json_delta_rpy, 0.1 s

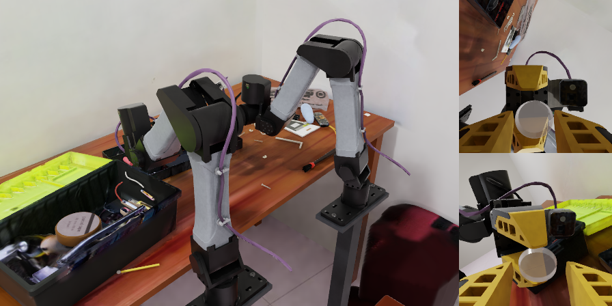R 331 9 188, 23 97 2, 86 -19 -47, 44. L 334 28 191, 22 -97 -12, 47 -1 88, 32. Camera -482 670 733, 62 -60 -51, -69 -72 0

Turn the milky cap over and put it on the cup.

{"right": {"position": {"x": -0.1, "y": 0.1, "z": 0.4}, "grip": 0.41}, "left": {"grip": 0.31}}
